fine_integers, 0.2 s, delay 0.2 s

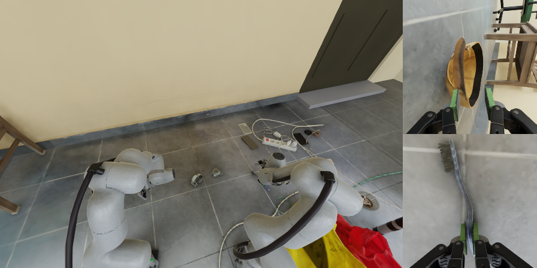R 437 -509 19, 1 1 -100, 33 -94 0, 11. L 414 457 113, -8 95 -29, -3 29 96, 42. Camera -123 -32 1154, 70 -3 -72, -5 -100 -1
43664,-50935,1898,-30901,-5281,-153,1129,41352,45724,11296,1071,-24893,-18371,4209

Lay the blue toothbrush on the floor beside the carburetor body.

44090,-50278,6074,-30944,-5278,-21,0,41357,45719,11293,1082,-24898,-18356,4210
